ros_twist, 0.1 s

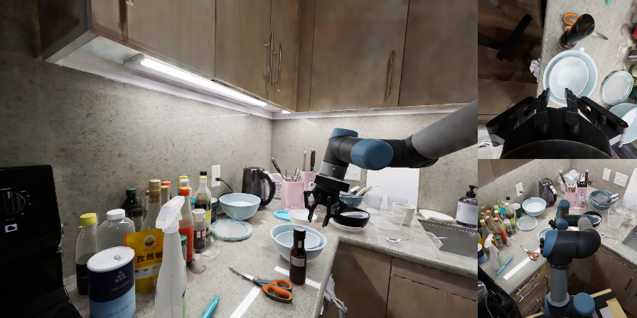R 589 -50 148, 15 13 -98, 76 62 20, 35. Camera 161 476 405, 88 -46 -10, -46 -89 3

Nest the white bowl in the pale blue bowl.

twist: {linear: {x: 0.336, y: -0.424, z: -0.083}, angular: {x: 0.22, y: -0.62, z: -1.26}}
gripper: {position: 0.035}
